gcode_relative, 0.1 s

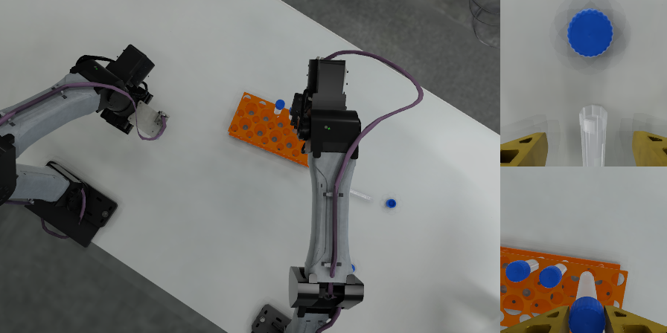R 440 -59 177, 33 12 -94, 35 -94 1, 20. L 240 298 27, -1 1 -100, -100 -3 1, 51. Camera 211 -50 971, 8 5 -100, 55 -84 0

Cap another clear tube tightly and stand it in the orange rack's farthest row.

T1 G91 G1 X-0.4 Y-0.1 Z-1.4 A0.1 B0.3 C0.0 S8.4
T2 G91 G1 X-0.4 Y-0.2 Z-2.5 A0.0 B0.0 C0.0 S51.7
